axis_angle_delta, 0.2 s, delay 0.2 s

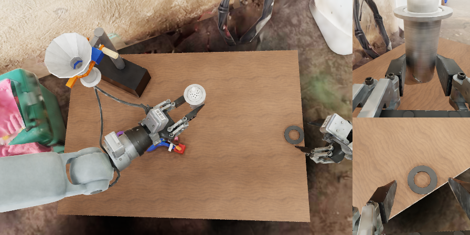R 321 -416 145, 30 53 -80, 87 -49 0, 67. L 395 -157 192, 61 -78 -17, -79 -61 0, 34. Camera 147 -199 967, 26 11 -96, 3 -99 -11

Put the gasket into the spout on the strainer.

right position: 0.3 0.3 -1.7; rotation: 0.13 0.40 -0.91 0.2
left position: 0.0 0.0 0.0; gripper: 2.0
